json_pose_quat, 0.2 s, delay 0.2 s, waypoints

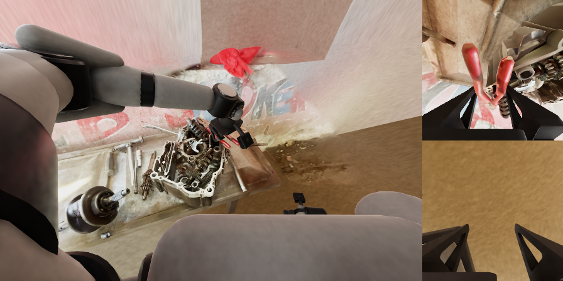R 290 -358 -269, 24 -20 -95, -14 -98 17, 89. L 476 25 118, 23 21 -95, -66 75 0, 54. Base. Camera 65 60 516, 69 0 -72, 0 -100 0
{"right": {"position": [0.290, -0.358, -0.269], "rotation": [0.093, 0.986, -0.057, 0.128], "gripper": 0.089}, "left": {"position": [0.476, 0.025, 0.118], "rotation": [0.145, -0.351, 0.923, 0.057], "gripper": 0.054}, "base": [0.000, 0.000, 0.000]}

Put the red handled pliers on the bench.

{"right": {"position": [0.290, -0.358, -0.268], "rotation": [0.096, 0.985, -0.056, 0.132]}, "left": {"position": [0.456, 0.055, 0.168], "rotation": [0.141, -0.351, 0.924, 0.055], "gripper": 0.013}, "base": [0.000, 0.000, -0.003]}
